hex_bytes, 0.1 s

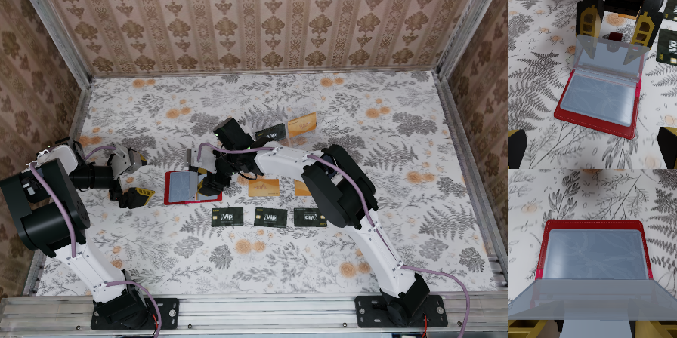R -177 914 502, -78 63 -4, -7 -1 100, 45. L -309 863 481, 78 56 28, 34 -1 -94, 94. Camera 947, -3 86 50, 100 3 0

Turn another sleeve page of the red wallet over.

8437FC8208067E080B82D800800800800800800000
